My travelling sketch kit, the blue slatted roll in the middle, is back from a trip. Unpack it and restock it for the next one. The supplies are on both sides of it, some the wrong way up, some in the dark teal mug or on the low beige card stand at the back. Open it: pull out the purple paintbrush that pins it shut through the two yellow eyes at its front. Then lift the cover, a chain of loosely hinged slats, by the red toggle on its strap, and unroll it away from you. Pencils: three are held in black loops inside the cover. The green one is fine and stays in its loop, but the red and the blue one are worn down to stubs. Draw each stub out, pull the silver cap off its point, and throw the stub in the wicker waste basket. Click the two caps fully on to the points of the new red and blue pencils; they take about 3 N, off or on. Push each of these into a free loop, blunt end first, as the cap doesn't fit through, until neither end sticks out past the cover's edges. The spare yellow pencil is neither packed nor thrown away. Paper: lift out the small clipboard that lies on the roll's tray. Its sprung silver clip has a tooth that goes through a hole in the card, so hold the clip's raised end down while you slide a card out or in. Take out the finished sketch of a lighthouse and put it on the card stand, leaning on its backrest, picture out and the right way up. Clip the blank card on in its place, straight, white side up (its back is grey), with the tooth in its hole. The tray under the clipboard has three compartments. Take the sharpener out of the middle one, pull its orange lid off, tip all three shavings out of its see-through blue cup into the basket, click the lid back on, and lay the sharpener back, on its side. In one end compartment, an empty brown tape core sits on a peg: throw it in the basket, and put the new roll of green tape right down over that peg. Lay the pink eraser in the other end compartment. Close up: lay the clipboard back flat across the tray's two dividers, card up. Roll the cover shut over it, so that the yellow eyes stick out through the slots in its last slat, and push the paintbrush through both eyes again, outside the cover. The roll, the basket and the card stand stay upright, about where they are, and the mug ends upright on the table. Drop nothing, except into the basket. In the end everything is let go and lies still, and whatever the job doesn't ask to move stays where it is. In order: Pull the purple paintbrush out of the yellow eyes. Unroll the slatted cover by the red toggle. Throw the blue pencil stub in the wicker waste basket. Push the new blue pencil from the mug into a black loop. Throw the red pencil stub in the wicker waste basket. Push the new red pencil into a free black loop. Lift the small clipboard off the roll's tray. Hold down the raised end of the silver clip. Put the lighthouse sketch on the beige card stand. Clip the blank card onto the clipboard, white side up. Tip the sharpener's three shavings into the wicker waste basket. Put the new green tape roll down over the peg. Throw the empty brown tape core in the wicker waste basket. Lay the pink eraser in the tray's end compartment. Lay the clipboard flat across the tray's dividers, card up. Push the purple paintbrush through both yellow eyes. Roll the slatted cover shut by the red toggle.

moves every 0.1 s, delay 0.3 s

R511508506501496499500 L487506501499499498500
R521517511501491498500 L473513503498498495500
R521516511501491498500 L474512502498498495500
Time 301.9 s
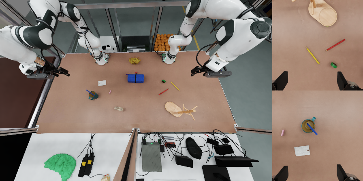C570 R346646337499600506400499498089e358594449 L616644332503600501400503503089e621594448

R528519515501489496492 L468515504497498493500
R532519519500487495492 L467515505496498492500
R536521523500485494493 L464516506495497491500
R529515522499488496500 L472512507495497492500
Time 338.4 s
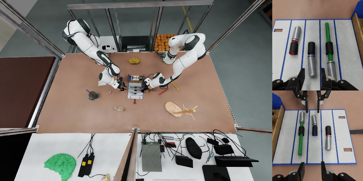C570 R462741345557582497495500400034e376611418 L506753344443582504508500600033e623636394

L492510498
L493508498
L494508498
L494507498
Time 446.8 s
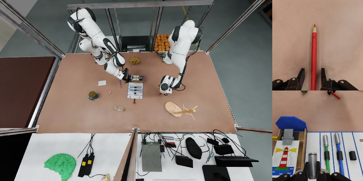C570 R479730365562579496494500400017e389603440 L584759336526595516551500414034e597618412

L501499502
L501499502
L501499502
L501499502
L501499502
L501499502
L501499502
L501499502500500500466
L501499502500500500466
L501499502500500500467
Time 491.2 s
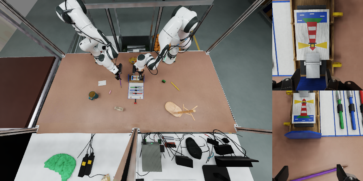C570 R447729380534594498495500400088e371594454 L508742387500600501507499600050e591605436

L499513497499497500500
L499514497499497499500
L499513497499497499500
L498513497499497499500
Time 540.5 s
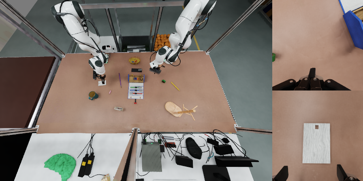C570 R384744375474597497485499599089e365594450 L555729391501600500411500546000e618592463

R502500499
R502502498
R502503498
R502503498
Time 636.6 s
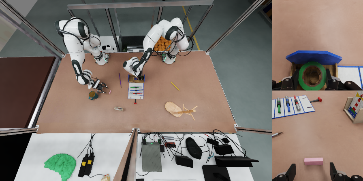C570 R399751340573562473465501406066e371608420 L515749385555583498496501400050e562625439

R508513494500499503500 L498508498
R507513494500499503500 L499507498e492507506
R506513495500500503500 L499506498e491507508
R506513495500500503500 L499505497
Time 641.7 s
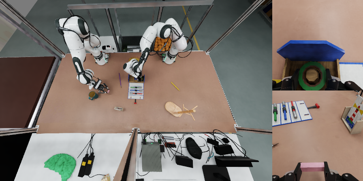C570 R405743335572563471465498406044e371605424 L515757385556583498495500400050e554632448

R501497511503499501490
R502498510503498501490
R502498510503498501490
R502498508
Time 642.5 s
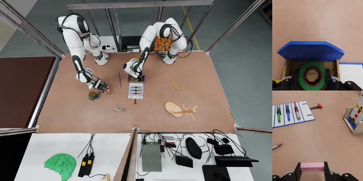C570 R405740337572564474466500406044e371604427 L515756384556583497495500400050e554632450

hold
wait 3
L500499501500500500514
L500499501500500500512
L500499501500500500512
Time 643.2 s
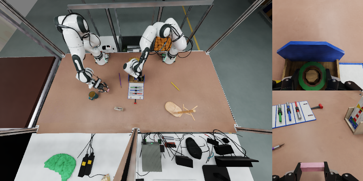C570 R405740338572565474466500406044e370603428 L515756384556583497495500400050e554632450

L500500501500500500506
hold
hold
hold
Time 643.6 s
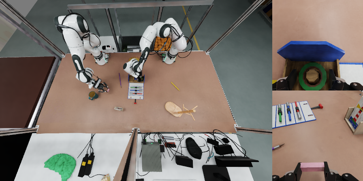C570 R405740338572565474466500406044e370603428 L515756384556583497495500400062e554632450

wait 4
L494487500500500499500
L488475500500501498500
L482462502500502500500
L478452504501503501500
L480453504501504501500
L492454507501510503500
L503456508501517505500
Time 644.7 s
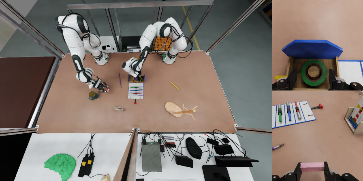C570 R405740338572565474466500406044e370603428 L512752385555583497494500400062e554631451

L516457511501523506500
L524458514501525508500
L530461518502526509500
L534464520502527509500
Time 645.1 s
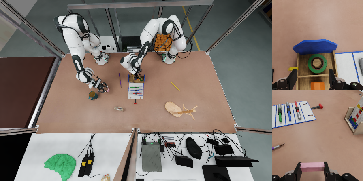C570 R405740338572565474466500406044e370603428 L507739387549587491481501402062e561622454

L531472517505527509500
L526479514508526508500
L520485510510526507500
L516488505509526506500
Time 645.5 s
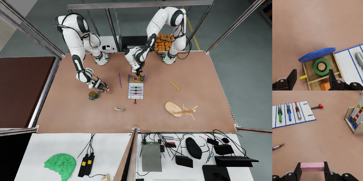C570 R405740338572565474466500406044e370603428 L513730392538591483457501410062e575608457

L514489502509526506500
L513489501509526506500
L513489501509526507500
L512488503510525507500
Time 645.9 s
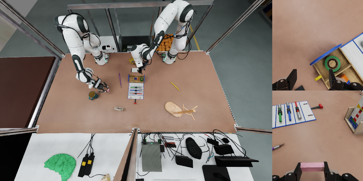C570 R405740338572565474466500406044e370603428 L519728396528595487435509424062e588600457

L512489505510524508500
L511489508511524508500
L511490508512524508495
L511491508512524508495
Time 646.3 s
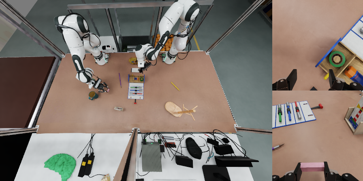C570 R406740338572565474466500406044e371603427 L523727397520598491418512445062e595597455

L511491507511524509495
L510491507511524509500
L510491507511523508500
L509491507511523508500
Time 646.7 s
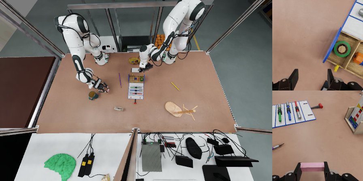C570 R406740338572565474466500406044e371604427 L527727400513599500406512468057e602596454

L508492507511523508500
L508492508511524508500
R509489503501499503490 L508492509511524507500
R519480507502498507490 L508492509510524506500
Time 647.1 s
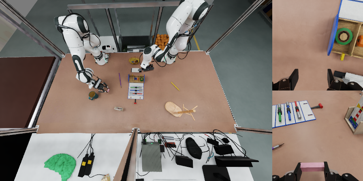C570 R405740338572565474466500406044e371604427 L530728402507599510401508493057e606595454

R528469510503497511490 L506491508506523505500
R536459513503497513490 L504491506503521504500
R539451516502497513490 L503491506501519503500
R539451520502497512490 L502491506499519503500
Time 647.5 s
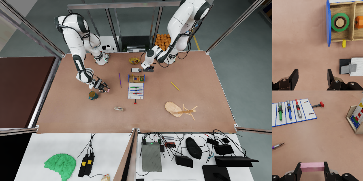C570 R407740338570568477468501405044e371603429 L533728404505598518401502516057e607595453

R537456523503497512490 L502491506498519503500
R534462525503497513490 L501491506497519503500
R533469528503497515490 L501491505496521503500
R535474530503497516490 L501492504495523503500
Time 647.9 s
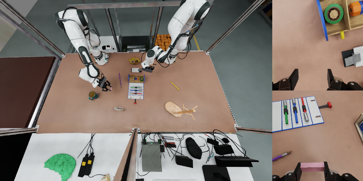C570 R421728340559579484474500403044e372599438 L534729407505598519407498536057e608594453

R531479528502498513490 L501492502495520503500
R533484529502498514490 L501493502495520503500
R533488529502498515490 L500493502495522504500
R529490524501498514490 L500493501495519504500
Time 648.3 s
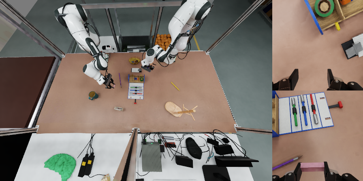C570 R430722345546588490478500402044e371596444 L535729409506598518414496551057e610594454

R533491526502498514490 L499493502495520504500e512498507
R535493528503497515490 L500493503495521503500e512498508
R531495525504498514490 L500492501495519503500
R534498525504497515490 L501493499495520503500
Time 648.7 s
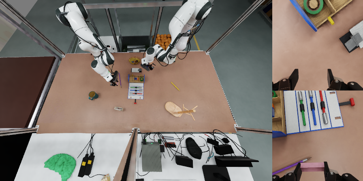C570 R441720353530595492482497402044e373596447 L535731411506599515427495568057e612594454

R536502524504497517490 L502493498495521504500
R533505520503497516490 L502492498495519503500
R535510520503497517490 L501492499495520503500
R536513521503497519490 L500492500494522504500
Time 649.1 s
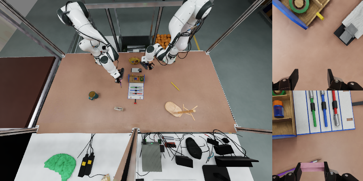C570 R450718362515599496487498401044e377597447 L535732414506599512442494581057e613593455

R529513517503498517490 L499492500494519504500
R531517518502498516490 L500493501495519503500
R530521519502499515490 L500493502495519503500
R530523521501499516490 L499492502495520503500
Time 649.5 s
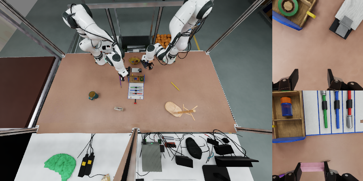C570 R459721369498600500491499400044e385600444 L536733415505599509458494590057e614593456

R529528523501499516490 L498492502495520504500
R529531523500499516490 L497492503495520504500
R526531521500499514490 L497492502495519504500
R519523514500500511490 L498492501495515503500
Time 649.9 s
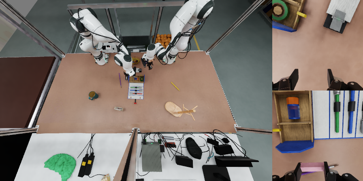C570 R466727375486599502493501400044e394605441 L537733416505600507472495596057e616593456

R516519511499500510490 L498491500496513503500
R512514508499500509490 L497491499496512502500
R511511509499500508490 L497490499496511502500
R511509509499500507490 L496490498496510502500
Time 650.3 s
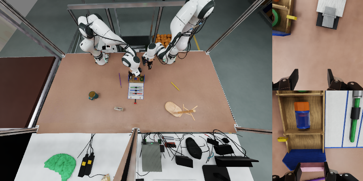C570 R474738382473596503494501400044e405613438 L537734418503600505489496599057e617593456

R510507509499500507490 L496490498496509502500
R508506507498500506490 L496490497496508502500
R507505506498500506490 L497490497496507502500
R507504506498500505490 L497490497496506502500
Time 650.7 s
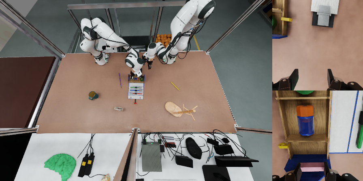C570 R476742384468595504494502400044e410618437 L537735419502600504497496600057e618593457

R506504506499500505490 L497490497496506502500
R506503506499500505490 L496490497496506502500
R505501505498500504490 L496490497497505502500
R504499504498500504490 L496490496497504502500
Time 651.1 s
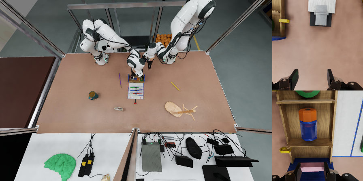C570 R478744385465593504494502400044e412621436 L538735419502600503501497600057e618593457

R503498503498500503490 L496490496497504502500
R502496503498500503490 L497490497497503502500
R501496502498500503490 L498493498
R501496503498500503490 L500496499
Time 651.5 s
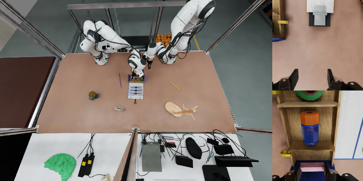C570 R479745386463593504494502400044e414622436 L537734419501600502504498600057e619593457

R501497503 L502499498
R501499501 L502501498
L501502498
R499501498 L500502499
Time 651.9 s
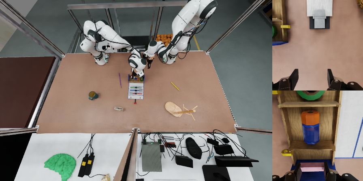C570 R479745387462592503494501400044e414623436 L536732419499600500507500600057e622593457

R498501498
R499500499
hold
hold
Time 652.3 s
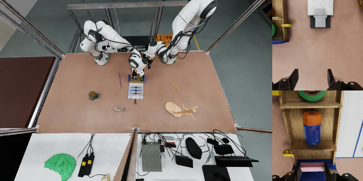C570 R479745387461592502494500400044e415623437 L537732418499600500507500600057e622593457

hold
hold
R498507500
R496515500500500498490
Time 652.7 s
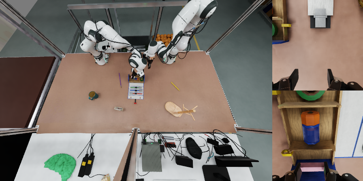C570 R479745387461592502494500400044e415623437 L537732418499600500506500600057e622593457

R493522499
R491528499
R489529500
R488528501
R489522501
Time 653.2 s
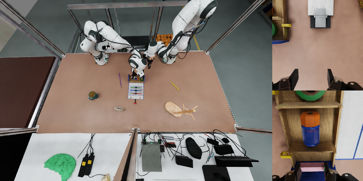C570 R478747386461592502494500400044e416624436 L537732418499600500506500600057e622593457

R490517501 L498499499
R492512501500501499490 L498499499
R492509501 L498499499
R494507500 L498499499
